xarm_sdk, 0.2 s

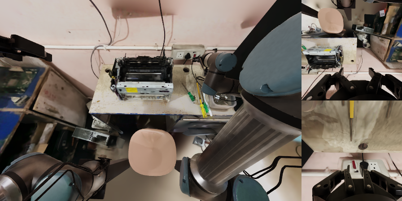R 699 -307 116, 76 0 -65, 0 100 -1, 39. L 378 365 413, 46 1 -89, 0 100 1, 88. Camera 122 1 651, 43 2 -90, 2 -100 -1
right.set_servo_cartesian([699.5, -306.6, 116.4, -179.3, 49.6, -179.4])
right.set_gripper_position(375)
left.set_servo_cartesian([378.0, 364.9, 412.7, 179.4, 27.6, 179.9])
left.set_gripper_position(850)

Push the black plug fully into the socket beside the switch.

right.set_servo_cartesian([670.6, -306.5, 154.0, -180.1, 49.6, -180.0])
right.set_gripper_position(768)
left.set_servo_cartesian([378.0, 365.0, 412.7, 179.4, 27.6, 179.9])
